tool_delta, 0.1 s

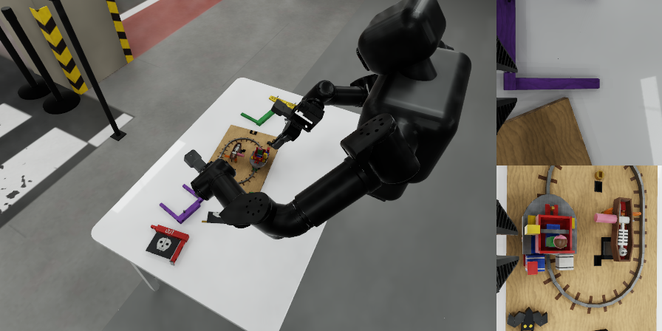R 116 947 881, -47 87 14, 34 3 94, 19. L -187 1012 686, -34 89 31, 66 -1 75, 22. Camera 1082, 0 78 63, 100 0 0

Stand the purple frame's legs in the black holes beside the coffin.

R500501500500500500499 L501499508501499499499
